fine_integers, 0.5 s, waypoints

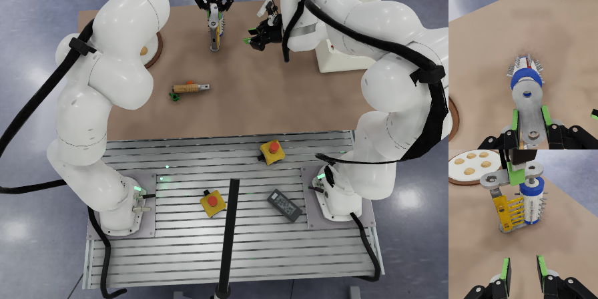R 512 -108 99, 37 70 -62, 88 -47 -1, 40. L 574 17 155, -1 0 -100, -17 -98 0, 35. Camera -219 21 1083, 29 -1 -96, -6 -100 -1
51220,-10802,9941,-21286,-12681,-10255,4037,57353,1719,15470,-31281,2727,105,3486

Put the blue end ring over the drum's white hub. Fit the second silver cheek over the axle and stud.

51231,-10800,9934,-21291,-12685,-10254,4007,57360,1743,14930,-31272,2786,98,1
